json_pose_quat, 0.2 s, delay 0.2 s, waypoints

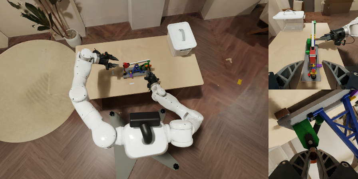R 548 -104 105, 95 22 -23, -7 86 50, 14. L 565 160 249, 7 -83 -55, -100 -9 0, 36. Camera -32 48 1280, 33 -1 -94, -5 -100 0
{"right": {"position": [0.548, -0.104, 0.105], "rotation": [0.575, 0.123, 0.776, 0.230], "gripper": 0.014}, "left": {"position": [0.565, 0.160, 0.249], "rotation": [0.320, 0.649, -0.595, 0.350], "gripper": 0.036}}

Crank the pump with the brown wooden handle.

{"right": {"position": [0.550, -0.112, 0.102], "rotation": [0.578, 0.125, 0.773, 0.229], "gripper": 0.000}, "left": {"rotation": [0.318, 0.648, -0.597, 0.350], "gripper": 0.037}}
